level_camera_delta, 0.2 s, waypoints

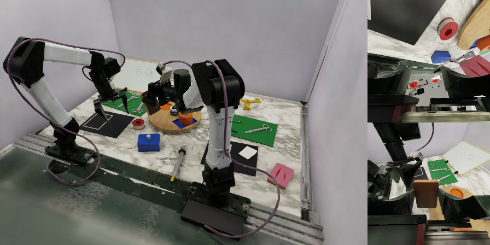R -139 497 859, -81 10 58, 59 6 80, 66. L -282 563 817, 30 95 -11, 90 -24 36, 87. Camera 673, 0 59 80, 100 0 0

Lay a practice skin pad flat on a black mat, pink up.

R505471514511507505459 L525470503455487476501
